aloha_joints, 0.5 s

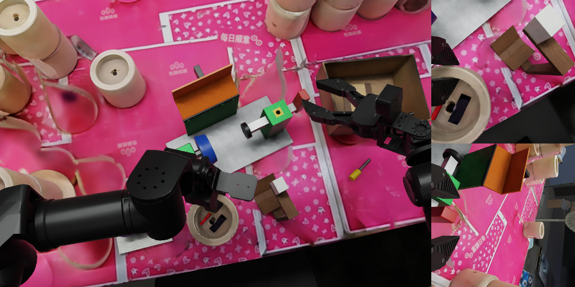R joints 18 -31 -21 -127 -21 41 43, 471 -280 219, 70 54 -47, 61 -79 0, 56. L joints -78 34 -93 -128 12 62 -64, 292 2 158, -11 -18 -98, -87 50 0, 19. Camera 213 28 1021, 24 -6 -97, -25 -97 0
[-1.354, 0.595, -1.631, -2.228, 0.201, 1.088, -1.114, 0.18, 0.313, -0.539, -0.372, -2.216, -0.363, 0.723, 0.742, 0.52]

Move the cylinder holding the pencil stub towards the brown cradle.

[-1.339, 0.594, -1.642, -2.215, 0.192, 1.074, -1.100, 0.00, 0.313, -0.539, -0.372, -2.216, -0.363, 0.723, 0.742, 0.51]
